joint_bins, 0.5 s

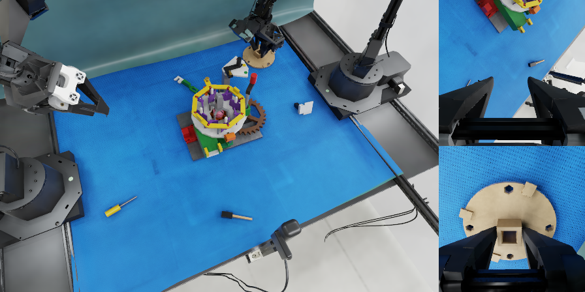R joints -53 9 37 1 42 -70, 254 -277 27, 0 0 -100, 96 28 0, 28. L joints -3 -46 36 -3 63 -56, -23 227 298, -6 -58 -81, -57 -64 51, 40. Camera -331 135 646, 42 -20 -89, -39 -92 2

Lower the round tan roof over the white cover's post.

128 116 124 128 144 128 0 128 128 128 128 128 128 160
